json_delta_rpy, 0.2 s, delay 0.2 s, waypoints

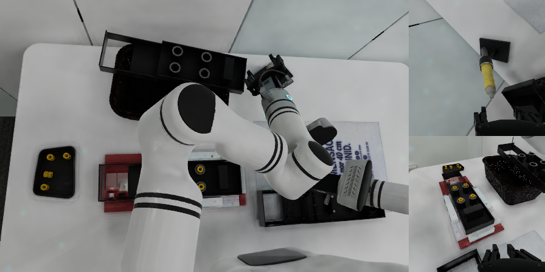R 215 -100 109, 27 65 -71, 92 -39 0, 15. L 451 -26 216, 78 -6 -62, -41 71 -58, 49. Camera 148 208 858, 22 -14 -97, -4 -99 14

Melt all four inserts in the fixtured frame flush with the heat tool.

{"right": {"position": {"x": -0.1, "y": 0.2, "z": 0.0}, "grip": 0.26}, "left": {"position": {"x": 2.3, "y": -15.5, "z": 0.9}, "rotation": {"roll": 2.8, "pitch": -4.6, "yaw": -6.1}, "grip": 0.81}}
